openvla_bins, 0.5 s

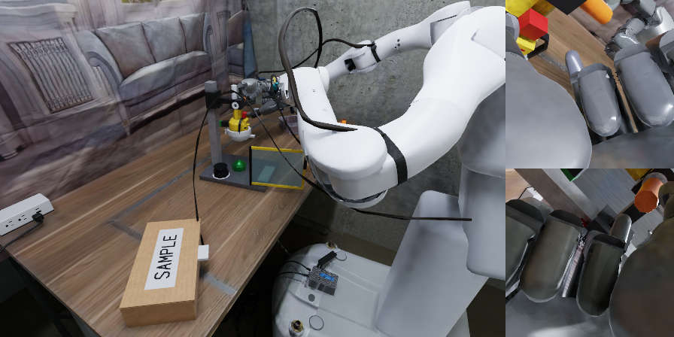R -27 -262 966, -12 71 -70, 99 2 -15, 30, tips -43 -141 235, -41 -182 235, -13 -141 136, 7 -140 130, 21 -146 122. L -2 -198 889, -92 -1 40, 35 -47 81, 47, tips -65 142 221, -64 199 221, -25 149 130, -6 151 126, 10 156 118. Camera 546, 0 -86 -51

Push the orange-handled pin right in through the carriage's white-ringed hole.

132 130 123 127 128 128 0 136 114 122 133 142 123 128 128 128 128 128 128 128 128 128 128 128 128 128 128 128 135 128 128 128 128 128 128 128 128 128 128 128 128 128 128 128
